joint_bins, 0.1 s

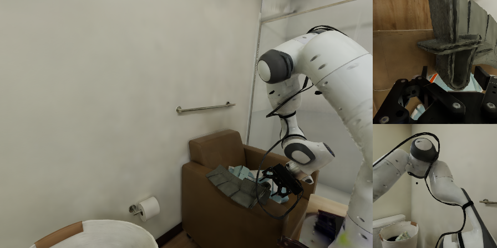R joints -12 40 -38 -143 120 126 -55, 311 -320 -65, 61 1 -80, 79 -16 60, 80. Camera 131 530 458, 64 -73 -24, -75 -66 1

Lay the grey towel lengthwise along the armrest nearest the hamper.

128 128 128 128 128 128 128 230
